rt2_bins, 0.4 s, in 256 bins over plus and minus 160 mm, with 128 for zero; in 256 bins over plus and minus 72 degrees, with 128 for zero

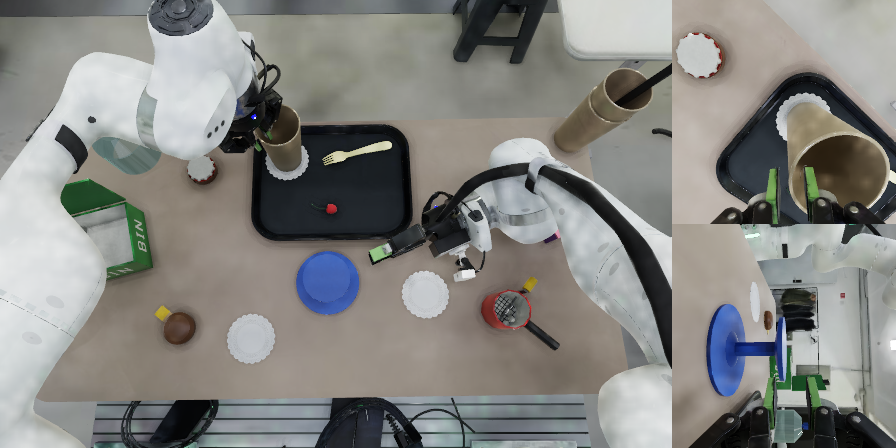R 453 -87 94, -41 91 -3, -1 3 100, 30. L 661 127 168, 6 -5 -100, 70 -71 8, 25. Camera 314 -17 875, 25 1 -97, -1 -100 -1

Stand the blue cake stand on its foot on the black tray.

0 128 128 129 128 128 128 168 92 113 151 158 117 99 183
